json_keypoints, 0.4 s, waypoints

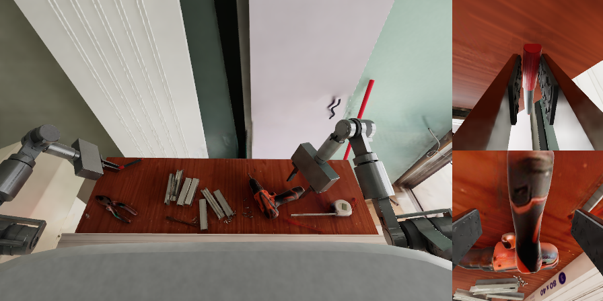R 468 -283 85, -10 23 -97, -92 -39 0, 77. L 594 492 41, 23 -43 -87, 88 47 0, 14. Base. Head 0 52. Camera 62 -2 855, 61 0 -79, -1 -100 0
{"right": {"points": [479.8, -311.5, 201.0, 512.5, -264.6, 84.9, 423.2, -302.1, 85.0]}, "left": {"points": [566.4, 544.0, 145.5, 608.7, 499.8, 40.9, 578.8, 483.9, 41.0]}, "base": [0.0, 0.0, 0.000], "head": [0.000, 0.899]}

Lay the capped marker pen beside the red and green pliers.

{"right": {"points": [485.0, -331.5, 144.7, 512.7, -271.5, 33.4, 422.6, -308.5, 33.6]}, "left": {"points": [566.7, 543.9, 125.5, 602.7, 496.5, 20.9, 585.1, 487.1, 21.0]}, "base": [0.0, 0.0, -0.001], "head": [0.000, 0.898]}
